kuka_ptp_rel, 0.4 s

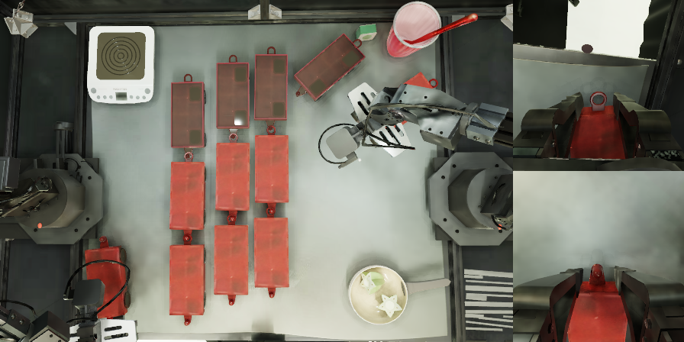R joints -31 -2 39 -1 53 -65, 152 -226 51, 0 1 -100, 82 57 1, 30. L joints -59 4 34 -9 58 -149, -276 334 47, -2 15 -99, -14 98 15, 32. Camera 2 -6 850, 7 3 -100, 0 -100 -3

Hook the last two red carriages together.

R: PTP_REL {A1 0.06, A2 0.51, A3 0.33, A4 0.00, A5 -0.86, A6 0.08}
R: GRIP(30.0)
L: PTP_REL {A1 -0.15, A2 0.65, A3 0.43, A4 -0.17, A5 -1.08, A6 0.09}
L: GRIP(33.9)
